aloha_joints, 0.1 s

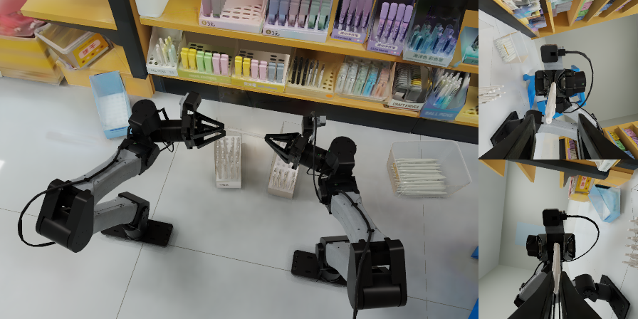R joints 17 53 22 38 -59 84, 209 -60 279, 24 97 6, 20 1 -98, 7. L joints -13 51 24 33 64 -83, 205 71 284, 22 -98 4, -21 -1 98, 39. Camera -379 -109 1100, 52 12 -84, 21 -98 0
[-0.234, 0.894, 0.411, 0.574, 1.120, -1.441, 0.40, 0.299, 0.929, 0.379, 0.658, -1.027, 1.474, 0.07]

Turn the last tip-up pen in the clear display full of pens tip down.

[-0.285, 0.916, 0.411, 0.571, 1.052, -1.436, 0.40, 0.298, 0.928, 0.382, 0.649, -1.024, 1.468, 0.00]
